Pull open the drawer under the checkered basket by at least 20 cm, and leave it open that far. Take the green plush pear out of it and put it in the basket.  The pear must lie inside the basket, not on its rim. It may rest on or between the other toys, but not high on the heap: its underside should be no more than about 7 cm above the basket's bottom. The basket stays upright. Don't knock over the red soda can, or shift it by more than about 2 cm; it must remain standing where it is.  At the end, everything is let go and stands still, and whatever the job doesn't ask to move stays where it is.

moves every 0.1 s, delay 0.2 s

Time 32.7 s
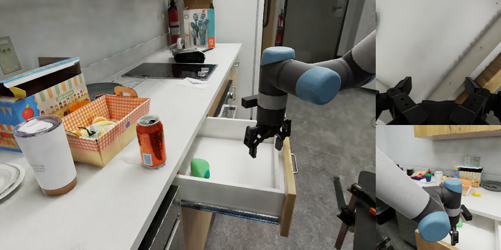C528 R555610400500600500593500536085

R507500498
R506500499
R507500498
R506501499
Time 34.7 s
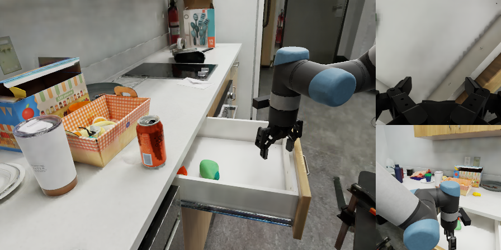C528 R562610398500600500593500536085

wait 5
R491501503501500501500
R466503512506501506500
R433504519511502512500
R407505520514502517500
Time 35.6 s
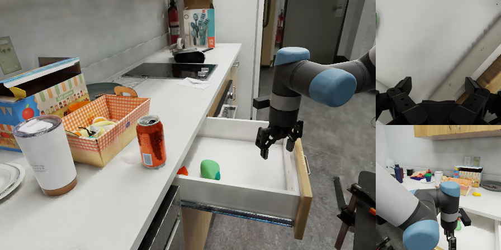C528 R561611399499600502593500536085

R397504512512501519500
R407503503510501518500
R434501497506500513500
R468500496503500507500
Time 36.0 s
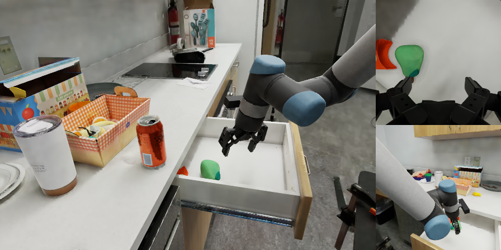C528 R530612406479596518593514535085

R490500498
R498500499
hold
hold
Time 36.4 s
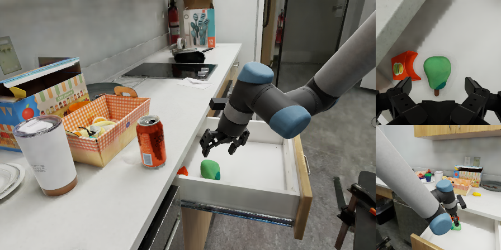C528 R518612405471593522591520535085

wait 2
R497505501
R495511502
R494515503
R494515504
R494514504
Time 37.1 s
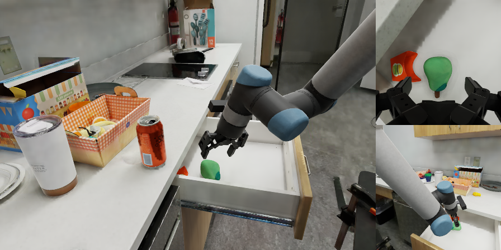C528 R517615406471593521591520535085

R494513503
R495511503
R497506502
R497506502
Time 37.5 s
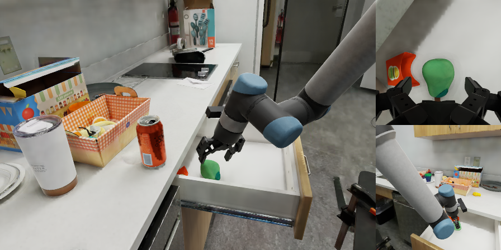C528 R515620407471593521591521535085

R497506502
R496509502500500499500
R497507502
R497507502
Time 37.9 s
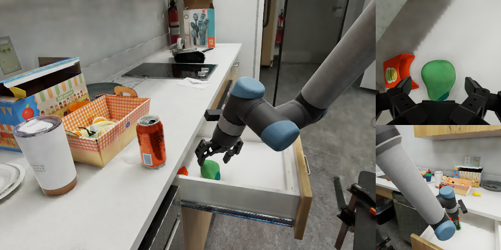C528 R514623408471593521591520535085

R498506502
R497506502
R497505501
R497504501
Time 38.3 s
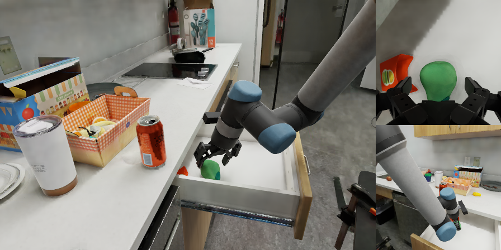C528 R514625408472594521592520535085

R498504501
R498503501
R498503501
R498502501
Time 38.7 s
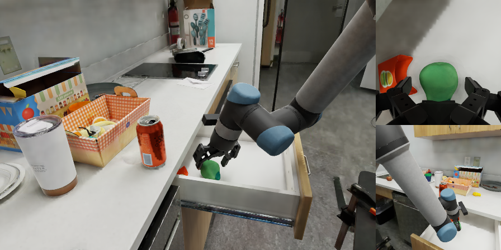C528 R513627409472594521592520535085

R499503501
R499503501
R499503501
R498502501
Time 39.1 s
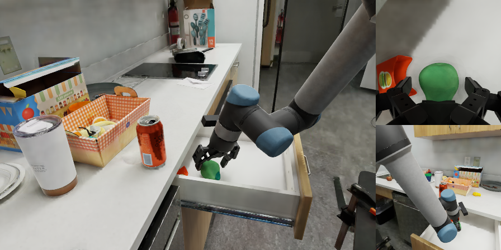C528 R513628409472594521592520535085

R498502501
R498502501
R499502501
R499502501
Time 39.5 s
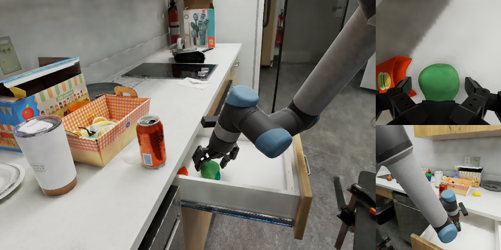C528 R512629409472594521592520535085

R499503501
R499503501
hold
hold
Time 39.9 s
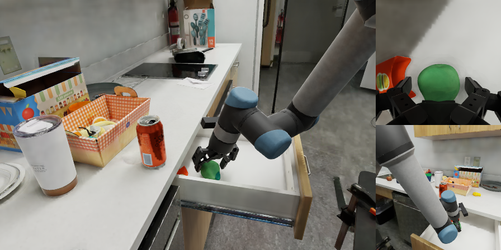C528 R512630409472594521592520535085

hold
hold
R499499500500499500460
R499500500499499500460
R499500500499500500460
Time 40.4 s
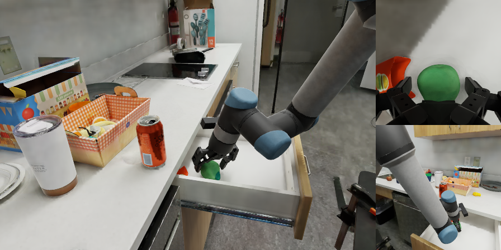C528 R512630410472594521591520535083

R500499501500500500460
R501499500500500500460
R500500500500500500460
R500500500500500500460
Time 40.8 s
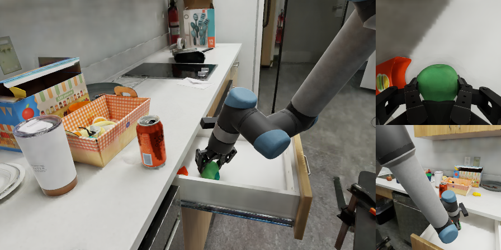C528 R512630410472594521591520535050

R500500500500500500460
hold
hold
hold
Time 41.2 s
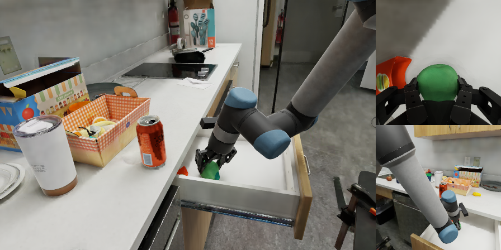C528 R512630410472594521591520536050

hold
R502494499
R504488498
R505484497
R505484497
R505485497
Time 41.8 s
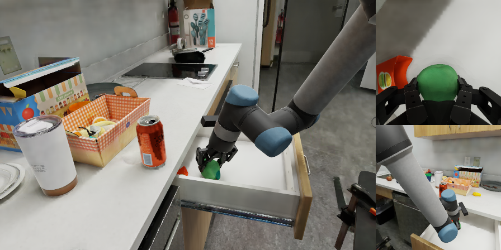C528 R512628409472594521591520536050

R505485497
R503491498
R502496499
hold
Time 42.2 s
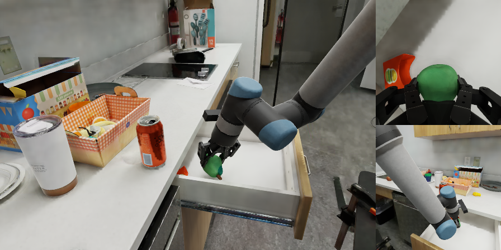C528 R514622408472594521591520536050

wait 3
R500494502
R501477504
R502453507500498500490
R505431508501497499490
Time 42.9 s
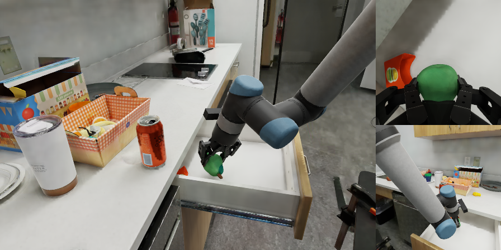C528 R514621408472594520591520536050

R508416506501496499490
R513409500501496499490
R517409494501496500490
R518418489501497500490
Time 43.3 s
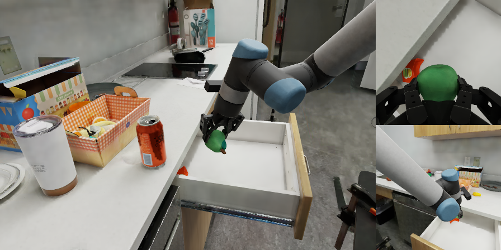C528 R517596410472594520590519539050

R517434487
R511457490500499499490
R505480496
R500494500
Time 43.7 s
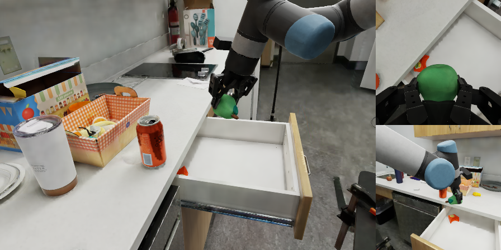C528 R523569405472594519589518542050

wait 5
R498499502500499500490
R490496506501497500490
R479492511501494499490
R468489515501492498490
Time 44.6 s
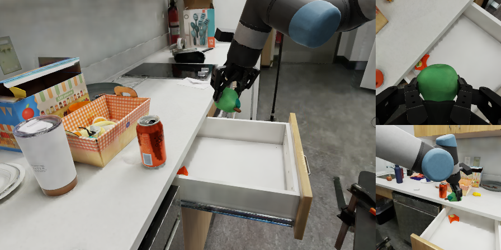C528 R523565405472594519589518543050

R458487519501489497490
R449486521501487496490
R440486521501485496490
R435488518501484495490
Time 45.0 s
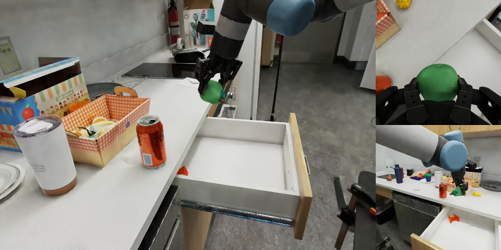C528 R511560411472594518584515553050

R430490514501483495490
R428493510502483495490
R427496505502483496490
R429500500502483496490
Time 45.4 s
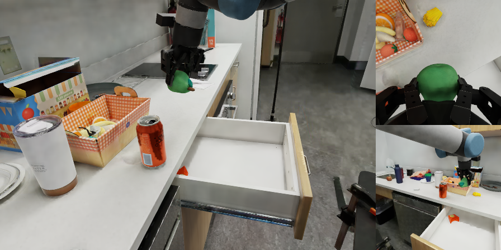C528 R487555418475596514572509569050

R432503495501483496490
R438505491501484496490
R445507488501485496490
R453508486501487496490
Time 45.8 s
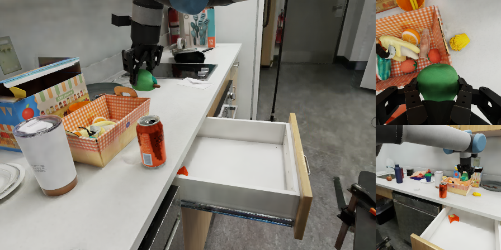C528 R461554419477597511556504583050

R462509487501490497490
R472508489501493498490
R483507493500495499490
R493505496
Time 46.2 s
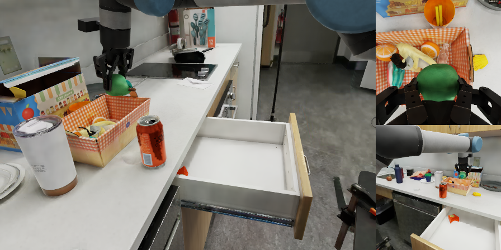C528 R445555415479597509543501590050

R498504498
R500503499
R499502499
R500503499
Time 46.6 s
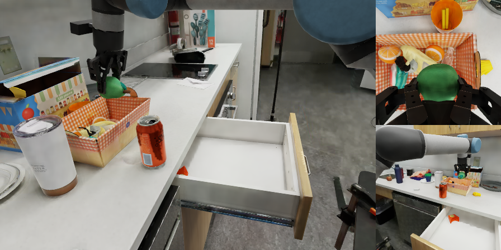C528 R442556414479597509540501592050

R500503499
R500502500
hold
hold
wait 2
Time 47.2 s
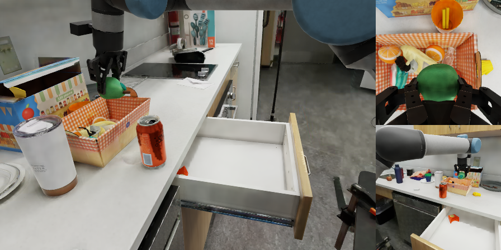C528 R442556414479597508540501592050

R500507500
R499513499
R499517499501499499490
R499517499
R500517499
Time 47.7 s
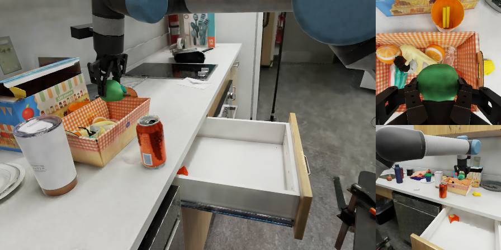C528 R442559413479597508539501592050

R499518499500499500490
R499517499
R499515499
R500513499
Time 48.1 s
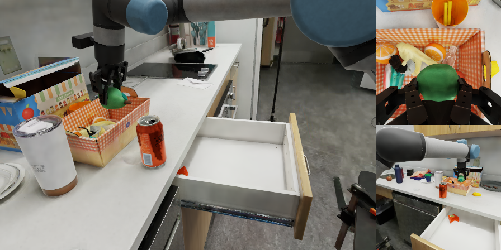C528 R441565413479597509538500592050

R500513499
R500512499
R500512499
R500511499
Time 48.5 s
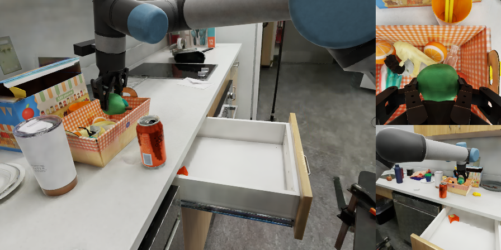C528 R441569413479597509538500593050

R500510499
R500509499
R500508499
R500508499
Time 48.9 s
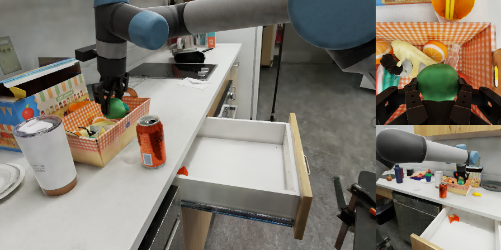C528 R441572413479597509538500593050

R500507499
R500507500
R500506500
R500506500
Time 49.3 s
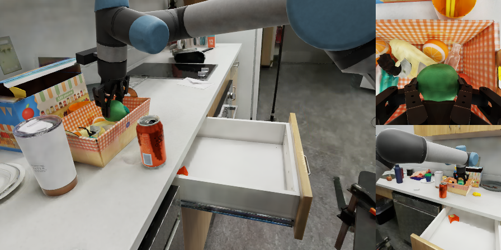C528 R441574413479597509538500593050

R500506499
R500506499
R500505499
R501505500
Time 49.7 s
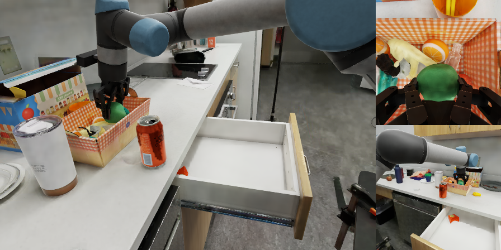C528 R441576413479597509538500593050

R501505500
R500505500
R500504500
R500504500
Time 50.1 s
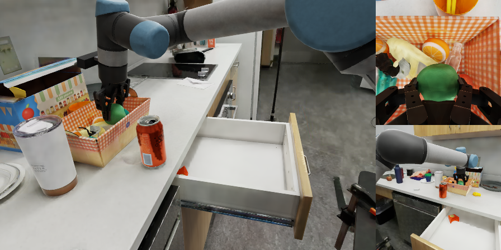C528 R441577413479597509538500593050

R500504500
R500504500
R501505500
R501504500
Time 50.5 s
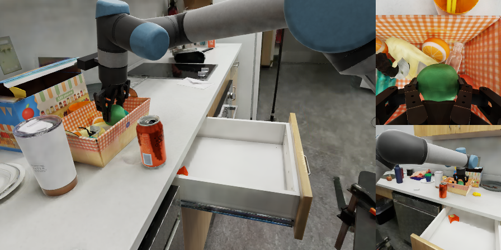C528 R441578413479597509538500593050

R501503500
hold
hold
hold
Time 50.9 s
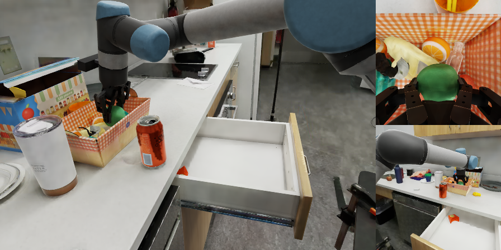C528 R441578413479597509538500593050

hold
R500500500500500500525
R500500500500500500525
R500500500500500500525
R500500500500500500518
R500494500500500500506
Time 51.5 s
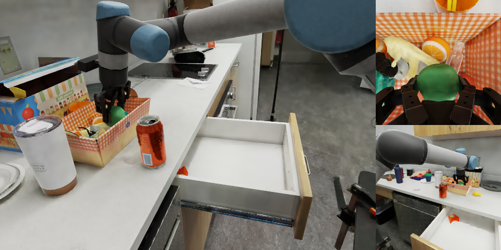C528 R441579413480597509538500593064

R500488500
R500483500
R500480500
R500478500
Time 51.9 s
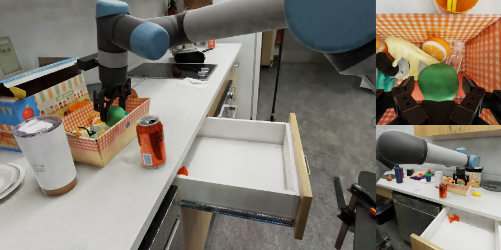C528 R441577413480598508538500593076

R499477501
R499480501
R500480500
R501479500
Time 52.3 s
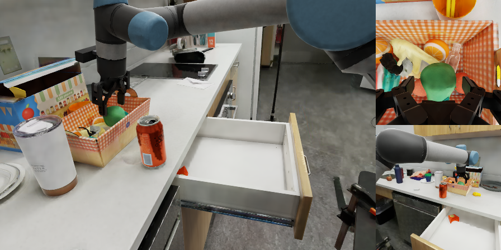C528 R441572413480598508538500593076

R502476500
R502476500
R502476500
R502476500
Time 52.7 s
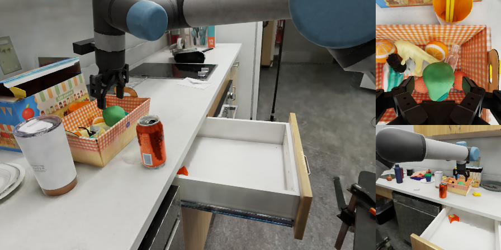C528 R442567412480598508538500593076

R502479501
R503480500500500501509
R503479500500500501509
R504476500501500501508
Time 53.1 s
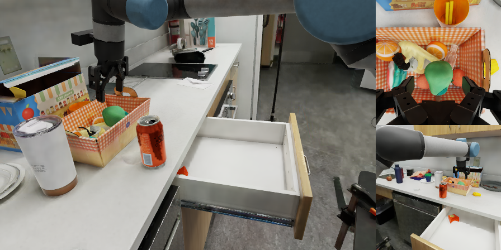C528 R442561412480598508538500593077

R504476500
R505476500
R505476500
R504479500
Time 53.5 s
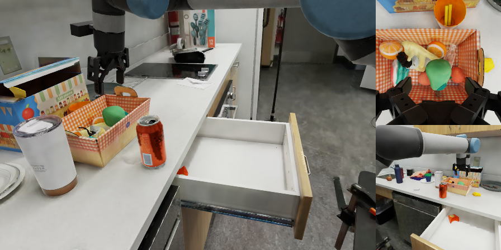C528 R444556412480598508538500593085

R502485500
R501490501
R501492501
R501493501
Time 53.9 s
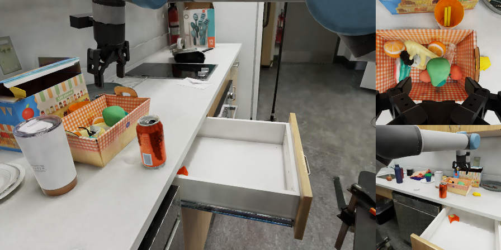C528 R445552411480598508538500593085

R501493501
R501494501
R500495500
R500497500
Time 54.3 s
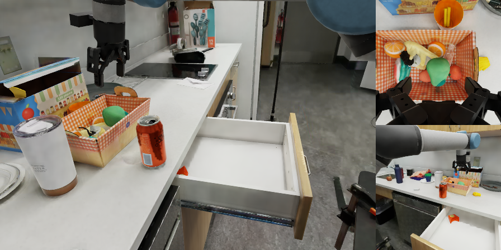C528 R445551411480598509538500593085

hold
hold
hold
hold
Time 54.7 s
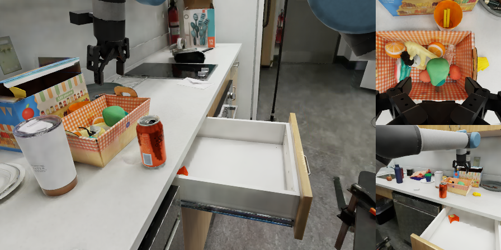C528 R445550412479597509538499593085

hold
hold
hold
hold
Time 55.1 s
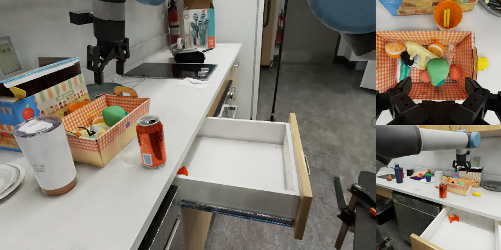C528 R445550412479597509538499593085

hold
hold
hold
hold
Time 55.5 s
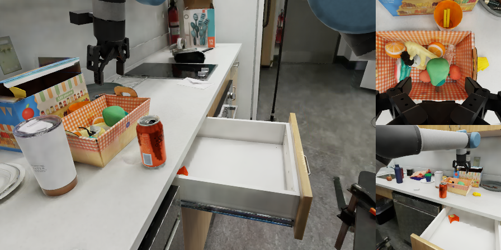C528 R445550412479597509538499593085

hold
hold
hold
hold
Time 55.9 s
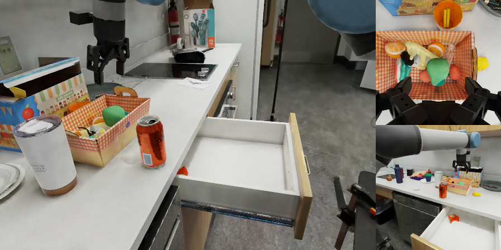C528 R445550412479597509538499593085

done
